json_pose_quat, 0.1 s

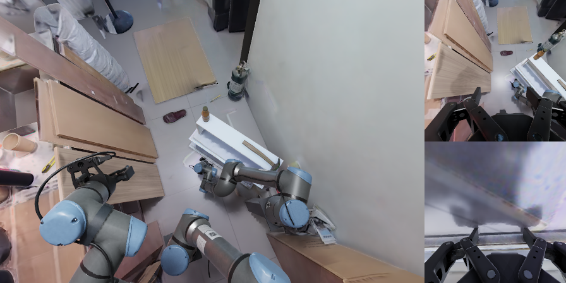R 504 -29 7, 22 -37 -90, 86 52 0, 87. L 376 335 1185, 48 2 -88, 0 -100 -2, 87. Camera 188 39 1847, 26 -9 -96, -33 -94 0
{"right": {"position": [0.504, -0.029, 0.007], "rotation": [0.193, 0.479, 0.849, -0.108], "gripper": 0.087}, "left": {"position": [0.376, 0.335, 1.185], "rotation": [0.011, -0.969, 0.004, -0.246], "gripper": 0.087}}

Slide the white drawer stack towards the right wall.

{"right": {"position": [0.507, -0.036, 0.007], "rotation": [0.192, 0.485, 0.845, -0.115]}}
